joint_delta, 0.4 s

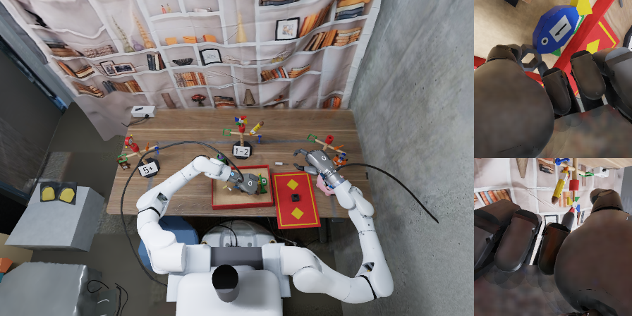R joints -96 -60 33 -110 -4 35 2, 460 -281 327, 39 65 -65, -86 1 -52, 32, tips -38 -143 234, -37 -184 234, -9 -140 134, 11 -142 126, 27 -153 114. L joints 8 35 59 -100 64 -59 -15, 392 -73 116, 25 -5 -97, -6 -100 4, 29, tips -40 150 227, -40 189 228, -13 148 138, 9 151 137, 24 157 120. Camera -110 -33 1416, 47 2 -88, 0 -100 -2

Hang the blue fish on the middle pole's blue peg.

R682447284532406550382502t500499500i500500500 L507628451443273481491471t500500500
